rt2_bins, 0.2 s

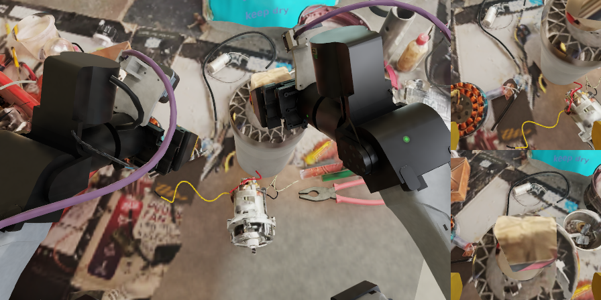R 325 -117 324, 75 22 -62, 27 -96 0, 82. L 275 83 319, 60 -39 -70, -55 -84 0, 84. Camera -5 -9 784, 44 -1 -90, -5 -100 -2

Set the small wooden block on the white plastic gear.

0 124 126 129 128 128 127 29 128 128 128 128 128 128 24
